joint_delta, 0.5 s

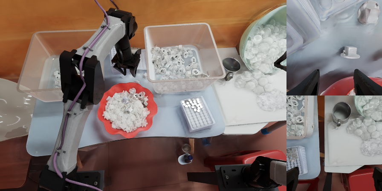R joints -12 74 92 -80 -5 -12, 274 -353 314, 47 0 -88, 2 -100 1, 90. L joints -22 151 143 -91 12 1, 419 108 62, -22 -14 -97, -34 -92 21, 42. Camera 23 78 652, 44 -4 -90, -4 -100 2

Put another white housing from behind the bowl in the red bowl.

L498519509489510509501
